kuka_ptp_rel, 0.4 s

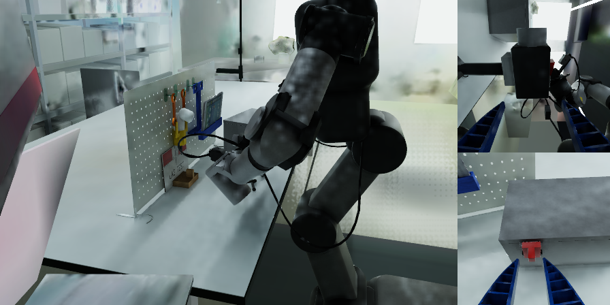R joints 15 -79 63 -140 54 75 27, 224 -346 145, 80 -21 -56, -26 -97 0, 30. L joints -21 46 -59 -81 -21 -58 -44, 216 -5 155, -4 -100 1, 3 1 100, 73. Camera -49 1175 575, 27 -90 -34, -96 -29 0

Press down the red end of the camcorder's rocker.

R: PTP_REL {A1 -0.26, A2 -4.73, A3 0.19, A4 -1.00, A5 0.83, A6 -5.63, A7 2.33}
R: GRIP(23.8)
L: PTP_REL {A1 1.42, A2 0.92, A3 2.07, A4 -2.17, A5 0.87, A6 2.52, A7 1.99}
L: GRIP(55.1)
